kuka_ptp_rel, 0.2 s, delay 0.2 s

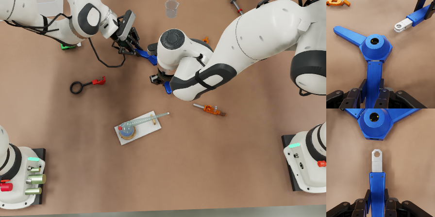R joints 65 28 -6 -123 -4 156 50, 306 -28 39, 12 5 -99, 24 -97 -2, 27. L joints 4 53 -42 -109 -14 155 103, 469 83 17, -23 -55 -81, -93 38 0, 26. Camera -185 -6 1067, 34 0 -94, -5 -100 -2

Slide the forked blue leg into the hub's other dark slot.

R: PTP_REL {A1 -0.43, A2 0.78, A3 0.16, A4 0.62, A5 0.24, A6 0.29, A7 -0.59}
R: GRIP(0.3)
L: GRIP(0.3)
